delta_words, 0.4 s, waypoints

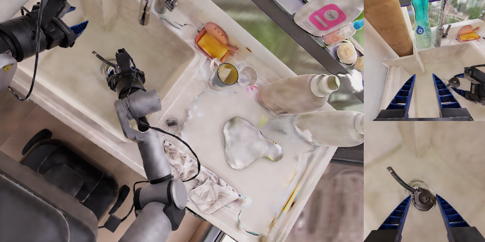R 0 929 236, -14 81 57, 97 0 24, 65. L -128 738 336, 56 56 61, 71 4 -70, 45. Camera 848, 23 97 6, 97 -24 0

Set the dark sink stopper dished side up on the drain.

R left 27 down 40 away 16 tipnear 1 ccw 1 close 25 L right 0 open 1
